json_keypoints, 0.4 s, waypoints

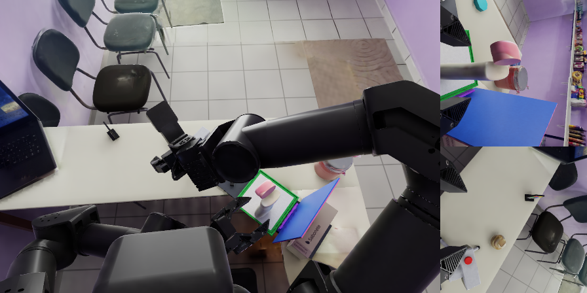R 390 50 277, 48 36 -80, 60 -80 0, 73. L 247 -184 178, 54 -75 -39, -81 -58 -1, 71. Camera 81 -72 919, 45 -2 -89, -4 -100 0
{"right": {"points": [332.9, 6.6, 372.9, 362.7, 86.9, 276.8, 418.2, 12.1, 276.6]}, "left": {"points": [181.7, -93.9, 224.4, 209.6, -210.0, 177.4, 283.5, -157.1, 178.5]}}

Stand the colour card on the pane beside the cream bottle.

{"right": {"points": [333.1, 6.6, 372.8, 362.8, 87.2, 276.8, 418.7, 11.9, 276.7]}, "left": {"points": [215.0, 18.1, 149.7, 222.6, -96.0, 90.9, 298.8, -46.6, 76.8]}}
